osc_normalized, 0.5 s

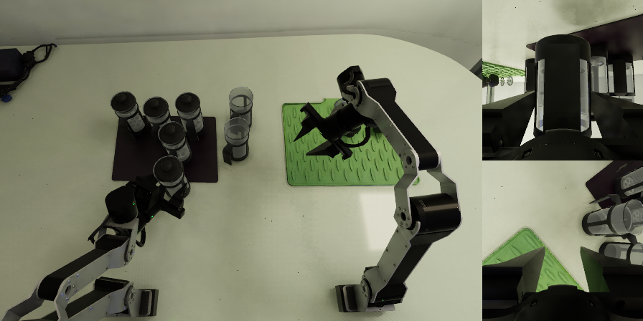R 362 -156 170, -2 55 -83, 61 67 43, 47. L 298 190 108, 79 -44 -43, 48 88 0, 69. Camera -4 6 867, 42 0 -91, -2 -100 -1

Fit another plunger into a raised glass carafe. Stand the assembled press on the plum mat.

[0.279, -0.705, -0.275, -0.331, -0.649, 0.320, -0.10, 0.442, 0.663, -0.006, 0.002, 0.007, 0.300, 0.37]
